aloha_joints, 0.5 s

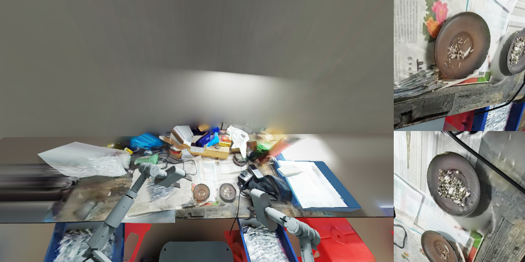R joints 94 -101 -72 -103 17 59 47, 429 -297 147, 55 15 -82, -79 -22 -57, 88. L joints -111 -101 114 -88 -19 75 -37, 530 77 147, 14 -56 -82, 21 -79 57, 88. Base. Camera 168 0 970, 70 0 -71, 0 -100 0
[-1.945, -1.763, 1.994, -1.540, -0.338, 1.308, -0.646, 1.00, 1.634, -1.755, -1.254, -1.790, 0.299, 1.029, 0.828, 1.00, 0.000, 0.000, 0.000]

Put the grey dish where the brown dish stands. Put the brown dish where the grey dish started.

[-1.944, -1.762, 1.994, -1.540, -0.338, 1.308, -0.646, 1.00, 1.634, -1.755, -1.254, -1.789, 0.299, 1.029, 0.828, 1.00, 0.025, 0.000, 0.000]
